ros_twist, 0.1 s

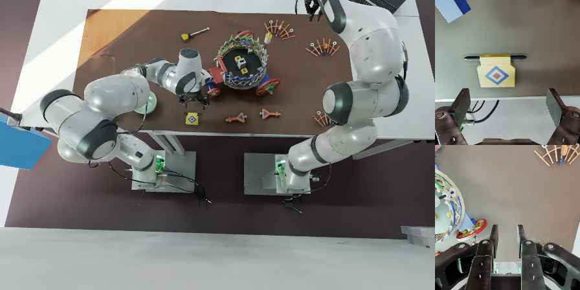R 544 -371 375, -2 -5 -100, 1 -100 5, 26. L 249 141 81, -23 2 -97, -5 -100 -1, 88. Camera -219 11 1142, 25 1 -97, 3 -100 0

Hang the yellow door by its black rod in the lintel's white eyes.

right_twist: {linear: {x: 0.000, y: 0.000, z: 0.000}, angular: {x: 0.00, y: 0.00, z: 0.00}}
right_gripper: {position: 0.026}
left_twist: {linear: {x: -0.026, y: 0.019, z: -0.046}, angular: {x: 0.01, y: 0.11, z: 0.04}}
left_gripper: {position: 0.088}
